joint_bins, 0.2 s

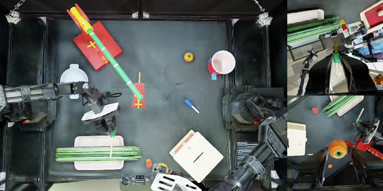R joints 34 12 -30 -19 97 -32, -191 -67 331, 17 32 -93, 42 84 36, 42. L joints 14 0 43 -76 58 -32, -98 107 148, -75 -43 -51, 29 -90 33, 11. Camera -6 4 1005, 6 -2 -100, 0 -100 2

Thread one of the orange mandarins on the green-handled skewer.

126 128 136 128 120 130 0 118 128 136 92 116 129 0
